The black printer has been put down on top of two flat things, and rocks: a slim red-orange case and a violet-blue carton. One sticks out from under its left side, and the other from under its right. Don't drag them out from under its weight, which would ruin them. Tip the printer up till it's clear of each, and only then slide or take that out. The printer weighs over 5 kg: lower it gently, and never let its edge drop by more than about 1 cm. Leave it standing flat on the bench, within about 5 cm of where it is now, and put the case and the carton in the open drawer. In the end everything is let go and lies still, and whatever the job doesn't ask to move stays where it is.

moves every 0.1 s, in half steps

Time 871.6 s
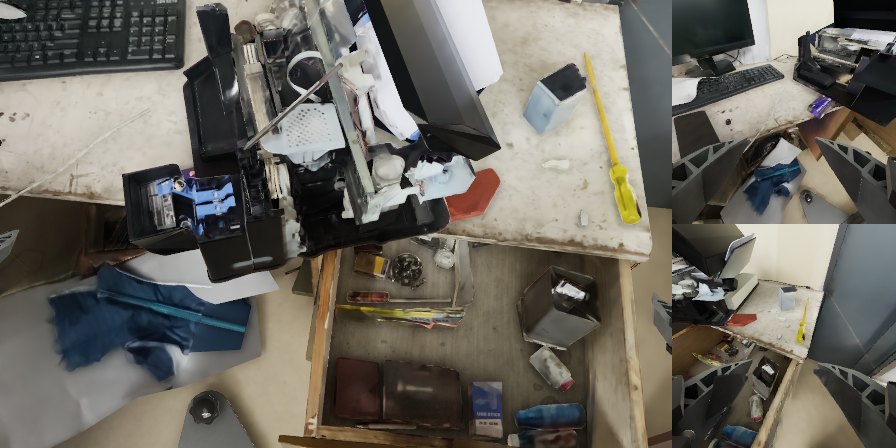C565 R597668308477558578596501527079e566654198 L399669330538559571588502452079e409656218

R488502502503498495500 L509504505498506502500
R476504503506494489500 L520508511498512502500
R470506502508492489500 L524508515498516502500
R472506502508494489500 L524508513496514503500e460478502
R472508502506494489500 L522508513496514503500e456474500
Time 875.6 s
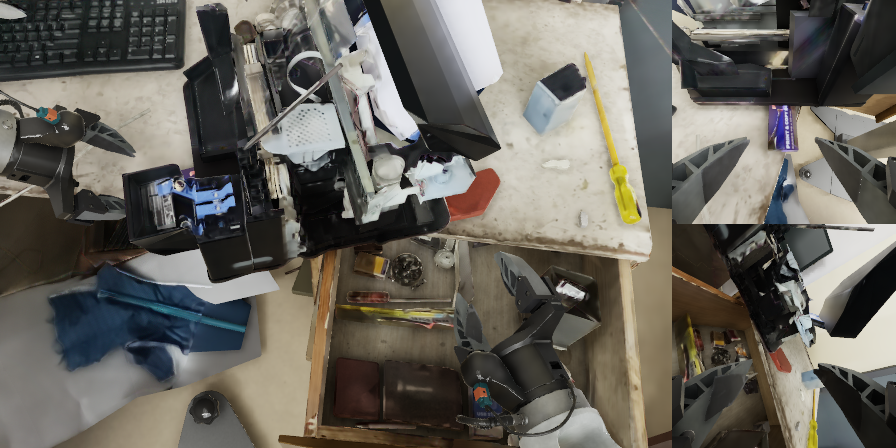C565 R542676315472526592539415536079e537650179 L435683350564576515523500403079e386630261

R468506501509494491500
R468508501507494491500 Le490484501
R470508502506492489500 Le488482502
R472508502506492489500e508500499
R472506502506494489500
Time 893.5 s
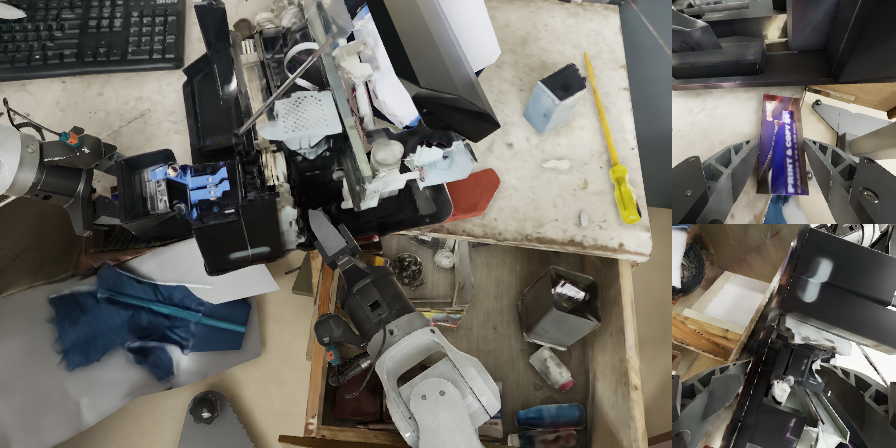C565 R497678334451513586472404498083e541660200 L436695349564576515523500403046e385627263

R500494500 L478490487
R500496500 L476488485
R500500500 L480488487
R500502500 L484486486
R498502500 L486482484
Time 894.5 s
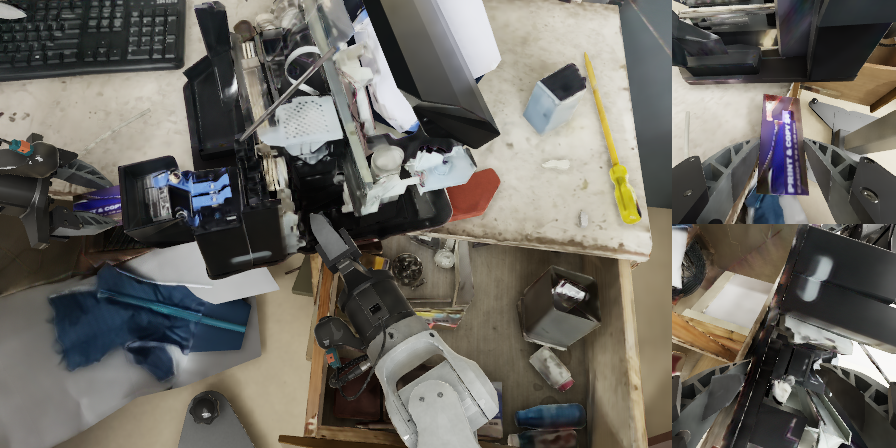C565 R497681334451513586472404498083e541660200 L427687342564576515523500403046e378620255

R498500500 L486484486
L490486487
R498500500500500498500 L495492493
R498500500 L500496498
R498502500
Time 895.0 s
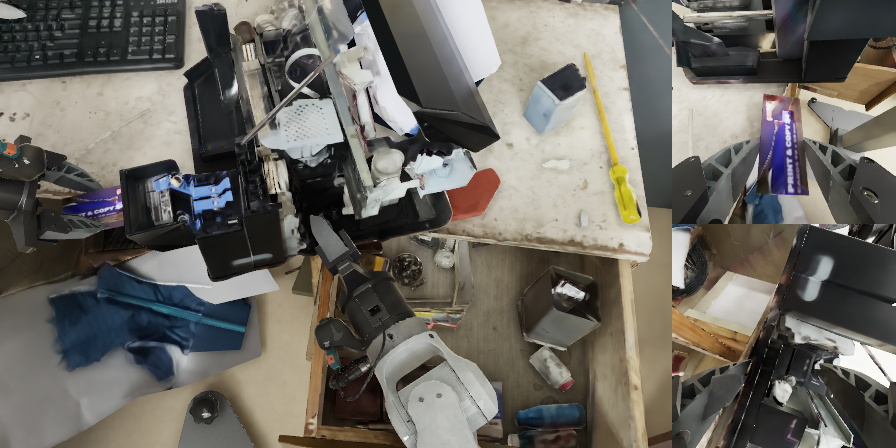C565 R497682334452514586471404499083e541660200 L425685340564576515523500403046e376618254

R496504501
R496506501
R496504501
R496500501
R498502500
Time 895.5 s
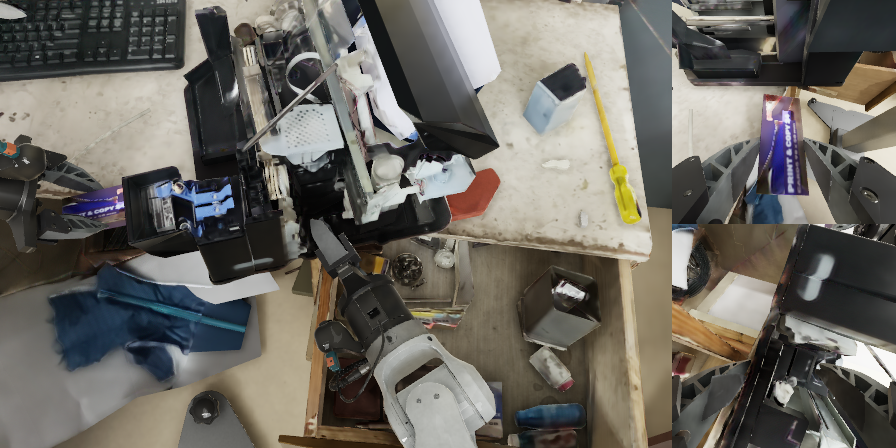C565 R497684334452514586471404500083e541660201 L426685340564576515523500403046e376618254

R498502500
R498502500
R496502501500498498500
R496506503
R498508502
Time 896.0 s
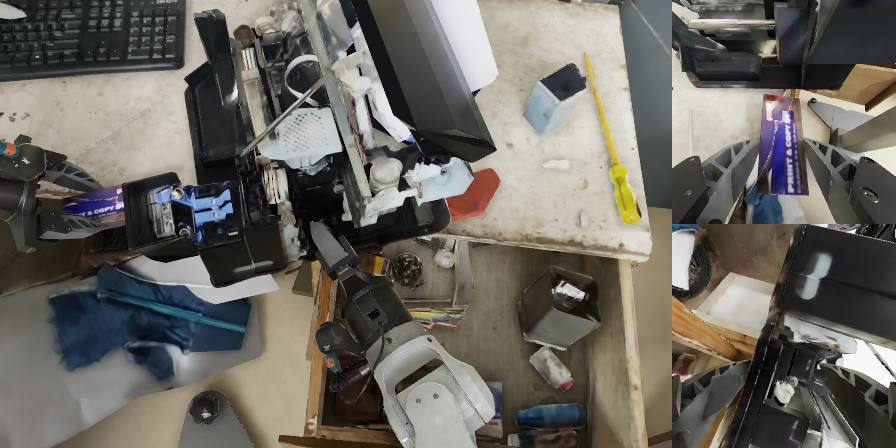C565 R497686334451515586471404500083e541660201 L426685340564576515523500403046e376618254

R498506500
R498506500
R498510502
R500514500
R502516498
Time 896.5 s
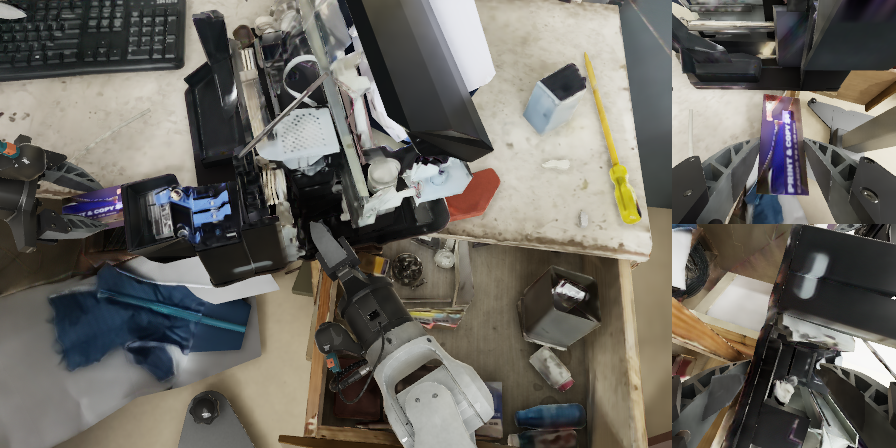C565 R497686334451513586472404498083e542660201 L426685340564576515523500403046e376618254

R504520497
R504522497
R505526495495500497500
R507528495493500495500
R509530495493500495500
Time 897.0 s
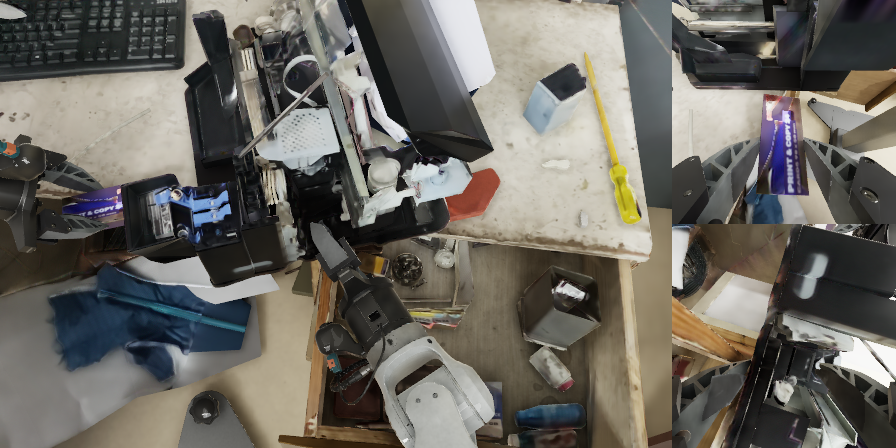C565 R497686334451512586472404497083e542660202 L426685340564576515523500403046e376618254

R507528495493500495500
R507528495493502497500
R507528495493502497500
R507528495493502495500
R507528495493502495500
R507528495493502497500
R507526495495500497500
R505524493495500497500
R501522494493500497500
R499518494
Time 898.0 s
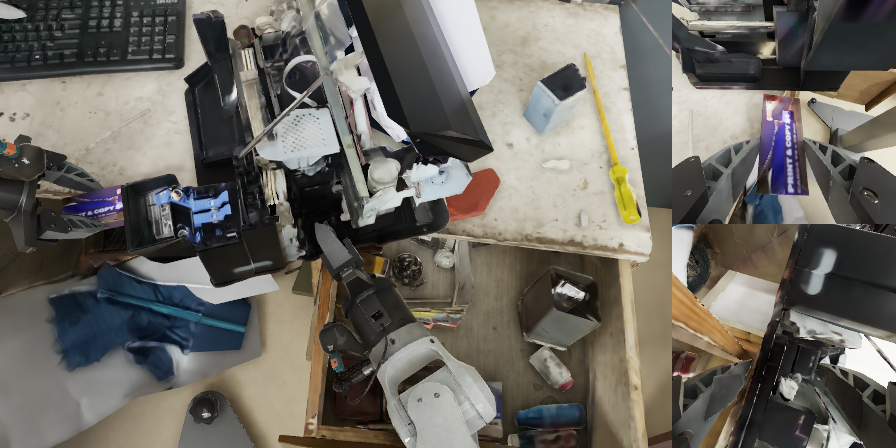C565 R498688334452513587471404498081e542661202 L426685340564576515523500403046e376618254

R497512494
R497508496
R499504496
hold
hold
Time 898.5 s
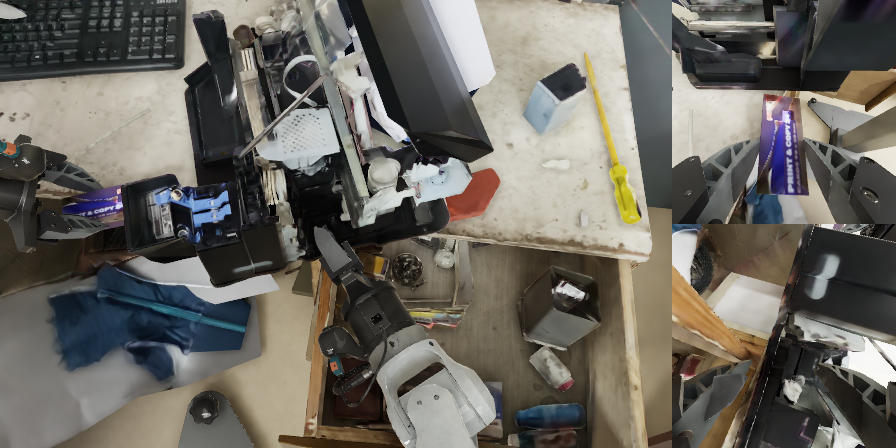C565 R498689333451514586471404500081e542660201 L426685340564576515523500403046e376617253

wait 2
R505500491 L500500488
R512500482 L501500476
R515498476 L497504468500498498490
R515496476 L499506466
R510498482 L498506474
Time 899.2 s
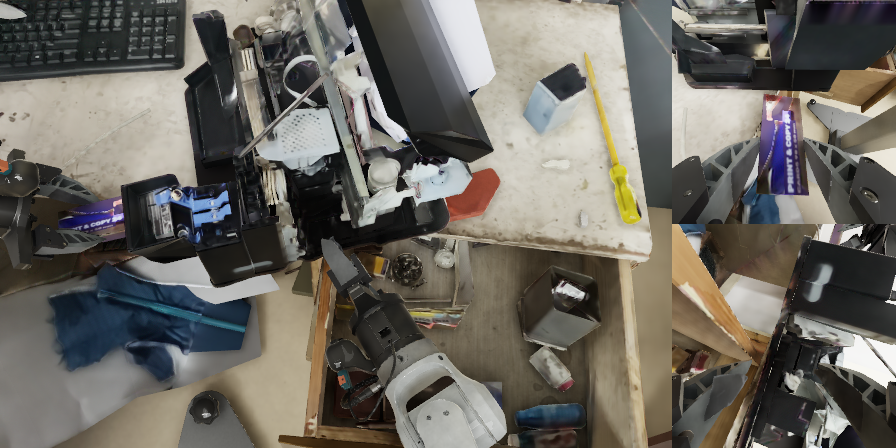C565 R501689329452515586471404500081e544659197 L426685335565575516524500403046e373612249

R508500489 L501504476
R511496490 L500502474
R513496490498500502500 L499504468
R512496488 L499506466500498498490
R512498488498500502500 L497506466
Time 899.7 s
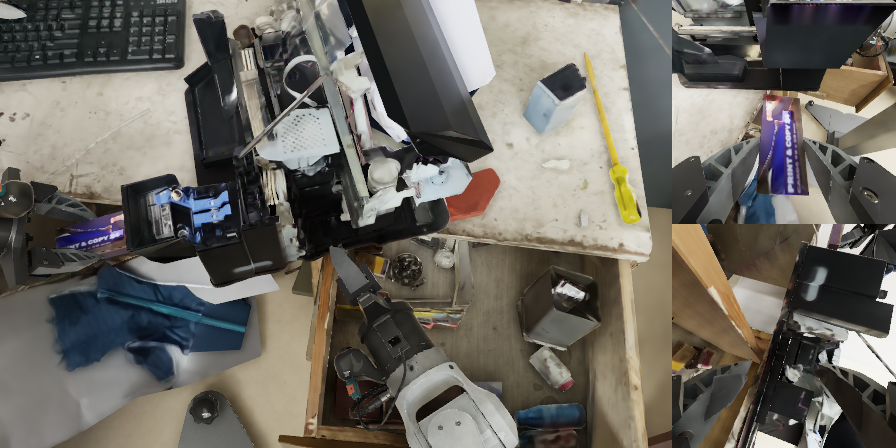C565 R503688326451515586472404501081e545658194 L426684328565574518525501403046e370605245

R512498488 L497508464
R513498490498502502500 L499506466
R509498493 L500506472
R509498495497500505500 L502506471498500500490
R512496498493500505500 L504504469498498498490
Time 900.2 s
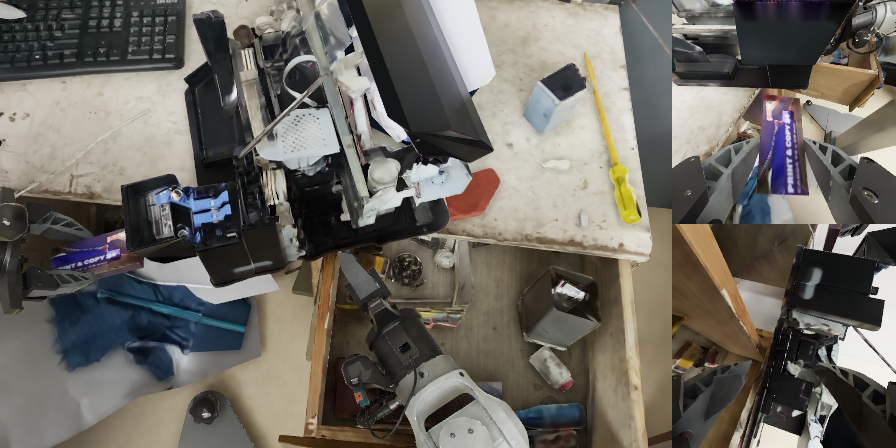C565 R505688324451515586474403502081e546657192 L426684323566573518526501403046e369597243

R516496500493502505500 L503506465
R514494500493504507500 L503508465498500500490
R514496498493502507500 L505506465500500498490
R514494498493502507500 L505506465
R516496500493502505500 L503508463498498500490
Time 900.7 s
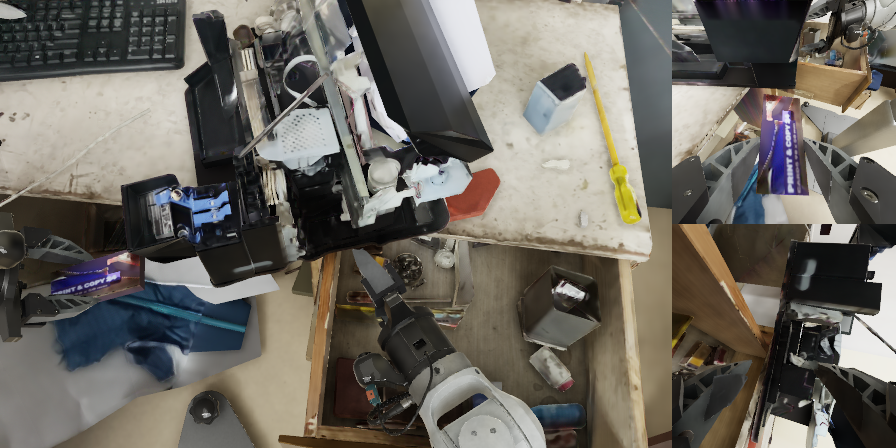C565 R509687324451520585479403511081e546656191 L427684315567572519527501404046e369587243

R512496500495502505500 L504506471
R512496500495502505500 L508506473
R512496500493502507500 L514504474500498498490
R514494500493504507500 L518504471
R516494500493504507500 L518506471
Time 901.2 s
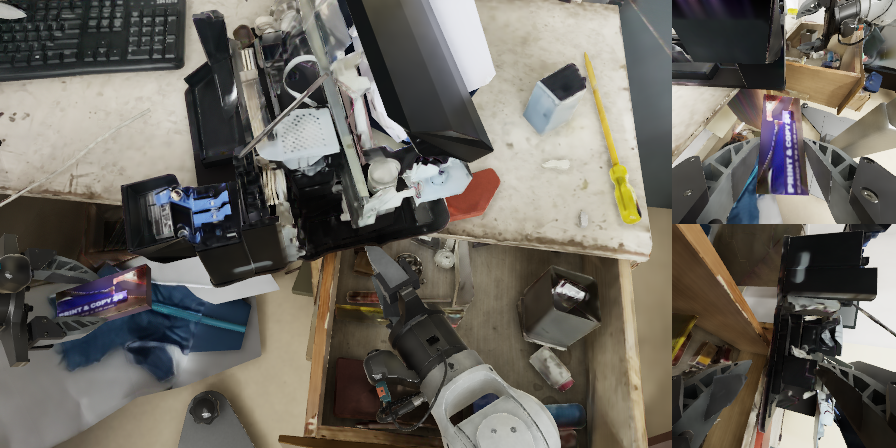C565 R512687324452523585485403517081e545656191 L430685309567572520528501404046e369581243

R514494500493502507500e508498499 L518504473498500498490
R516494500493502505500e508500501 L518504473500498498490
R516494500493502505500 L518504473e505480507
R512494500495502505500 L515504476
R512496500495502505500 L518504481498500498490
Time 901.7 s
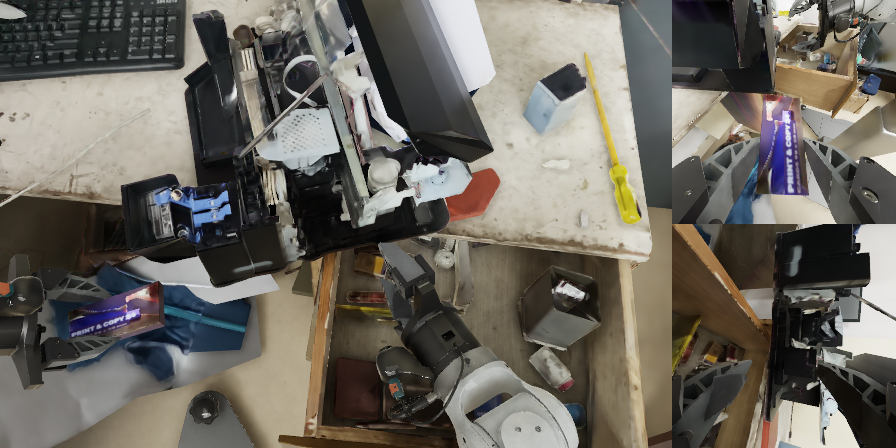C565 R516686323452526584490404524081e546656190 L435685304567571521529501404046e370577243

R512496500493502507500 L524504484
R514494502493502507500 L528504484500498498490
R514494502495502507500 L528504484
R514492502495502507500 L526504482
R514492502493502505500 L528504482500500498490
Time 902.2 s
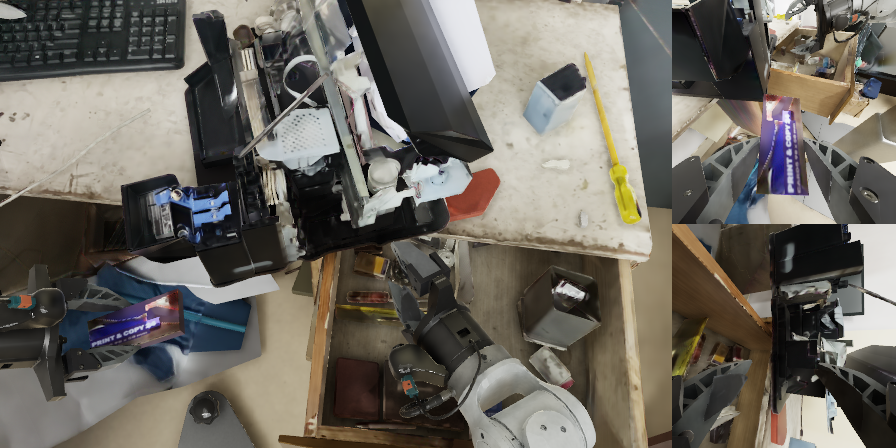C565 R519685323451529582496405531081e546656191 L441685301568570523530501405046e370578243

R515490504495502505500 L528504484
R513492504497502505500 L522504485498498498490
R512494502495502505500 L523502489
R512492502493502507500 L527504488
R515490504495502507500 L531504488500500498490
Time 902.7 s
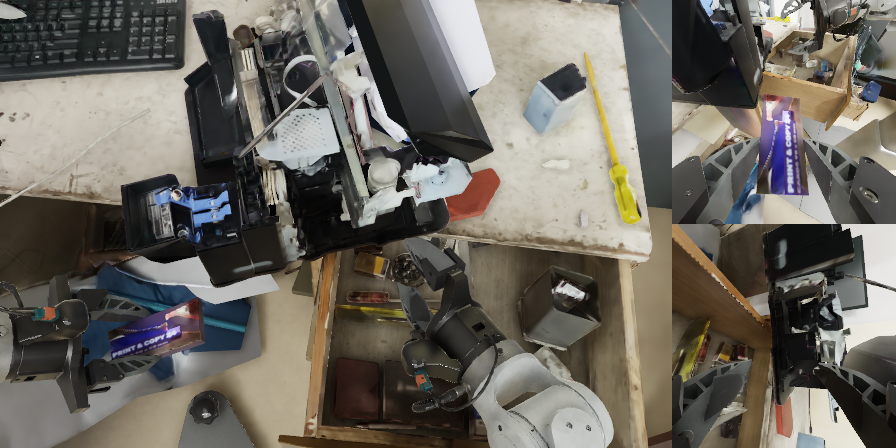C565 R522685323451532581501407538081e546656191 L448685298568569523532500405046e369580243

R515492504495502507500 L531502488
R514492502493502507500 L529502488500498498490
R516492502495502505500 L529502490
R517492504495504505500 L529504488
R515494504495502505500 L525502490
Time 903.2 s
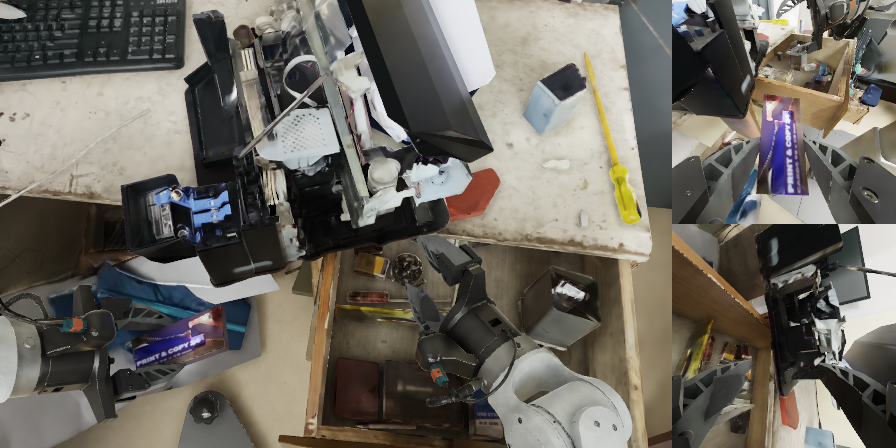C565 R525684322450535579507410543081e547657192 L455686296569568524533500405046e369583243

R513492504495502505500 L525500492500500498490
R514494502495502505500 L527502492
R516492502495502507500 L531502491
R517494504493502505500 L531502491
R517492504493504505500 L531500491
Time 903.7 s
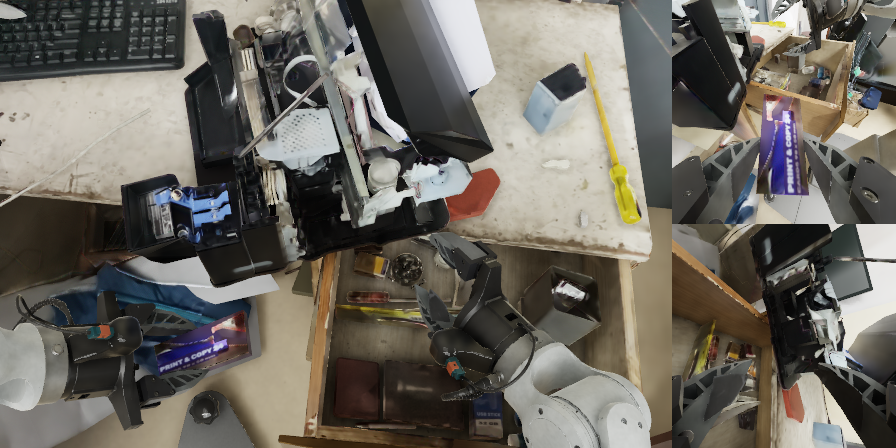C565 R528683322449537578512414549081e548657193 L462686294569568524533500406046e368589243

R517490504495504507500 L529500492
R517492504495502505500 L531500491
R515496504495502505500 L525500494500500498490
R513494504495502505500 L525500494
R514496502493502505500 L526502496500502500490
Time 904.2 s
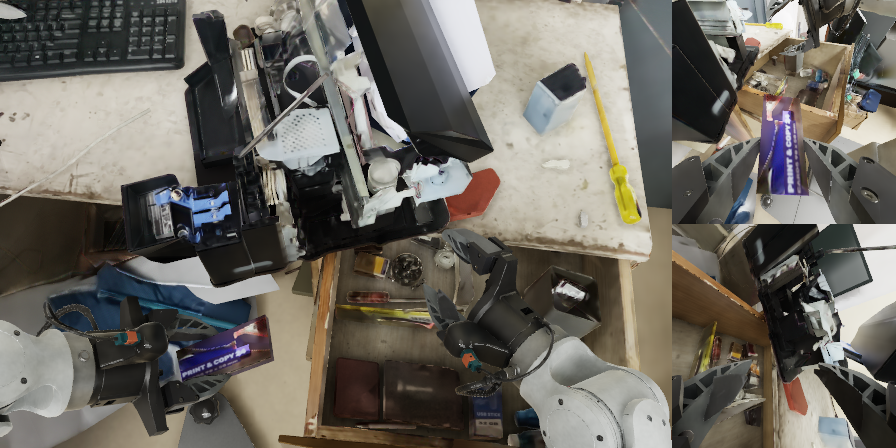C565 R531682322448539576517418554080e550657195 L468686293569568524533500405046e368595242

R515494504493502505500 L532500495
R515494504493502505500 L532498497498502498490
R515494504495502507500 L532498497
R515494506495502507500 L530498498
R517498504493504505500 L532498497500502500490
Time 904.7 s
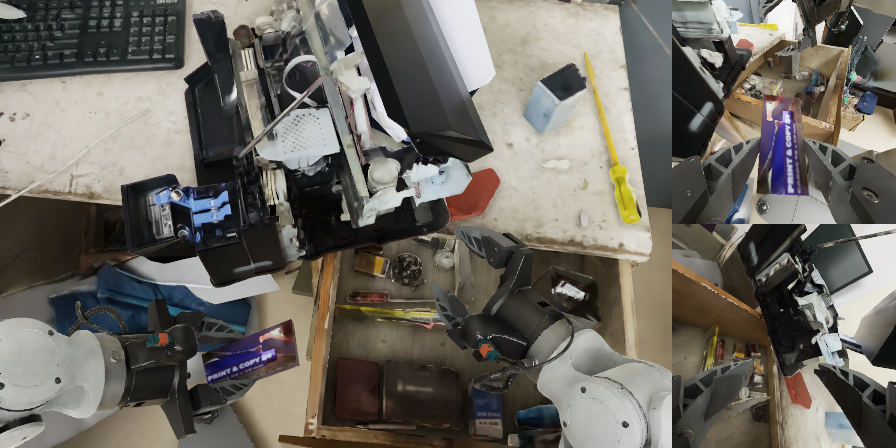C565 R535681322447542574522423559080e552658197 L476686292570568522531498405046e369605242

R515496504495504505500 L526500498
R511496505495502505500 L526498498
R513496506493502505500 L528500496498502500490
R513496508493502505500 L532498495
R513496508493502507500 L532498497500502500490
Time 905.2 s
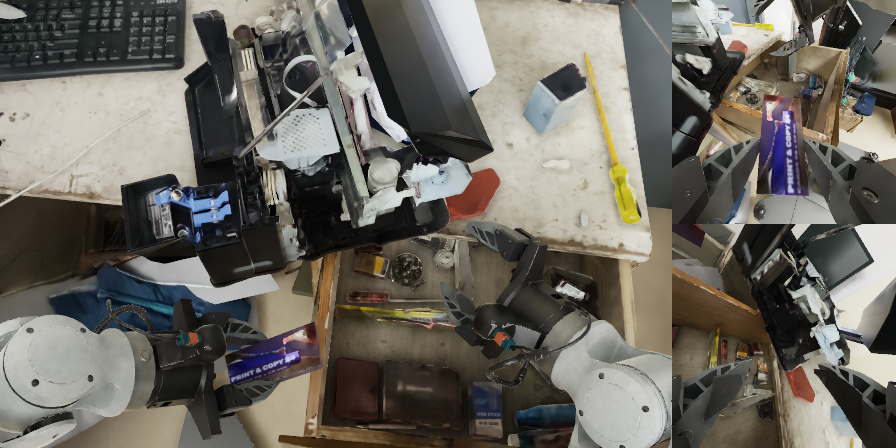C565 R537680323446544572527428564080e554658199 L482686291570569520530498405046e372614242

R513496506493502507500 L532500497
R515496506493502505500 L532498497500502500490
R513496506493502505500 L532498495498504500490
R511496506495502505500 L526498496e518538495
R511498508495502505500 L524502501e518538495
